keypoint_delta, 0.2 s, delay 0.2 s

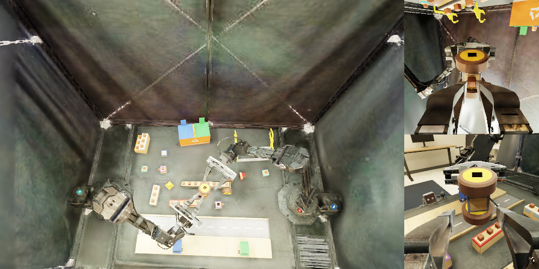R 34 1071 267, -59 0 -81, -81 1 59, 54. L -10 1064 212, 59 -4 81, -81 0 59, 13. Camera 1240, 0 90 44, 100 0 0

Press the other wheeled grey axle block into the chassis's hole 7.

R485495488505503498497502503 L501499497511498491490498505
